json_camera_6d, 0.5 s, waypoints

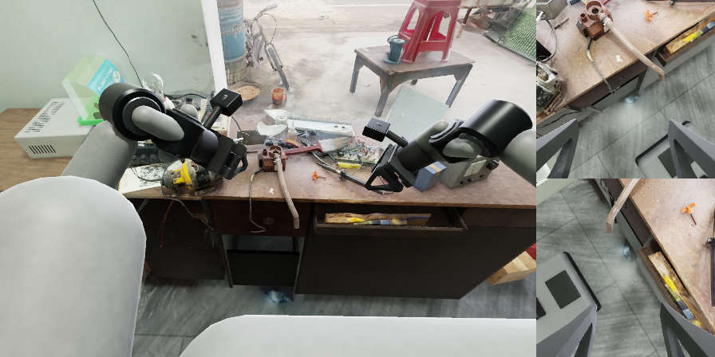R 238 0 598, -43 42 80, 53 -60 60, 52. L -79 -41 548, 37 18 91, 81 42 -41, 71. Base. Camera 639, 1 -71 -71
{"right": {"position": [0.238, 0.000, 0.598], "rotation": [-0.727, -0.686, -0.036, 0.534, -0.597, 0.598], "gripper": 0.052}, "left": {"position": [-0.079, -0.041, 0.548], "rotation": [0.453, -0.891, -0.010, 0.813, 0.418, -0.407], "gripper": 0.071}, "base": [0.000, 0.000, 0.000]}

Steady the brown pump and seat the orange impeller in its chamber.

{"right": {"position": [0.238, 0.000, 0.598], "rotation": [-0.726, -0.687, -0.034, 0.536, -0.596, 0.598], "gripper": 0.054}, "left": {"position": [-0.079, -0.041, 0.548], "rotation": [0.453, -0.891, -0.011, 0.812, 0.418, -0.407], "gripper": 0.072}, "base": [0.025, 0.002, 0.013]}
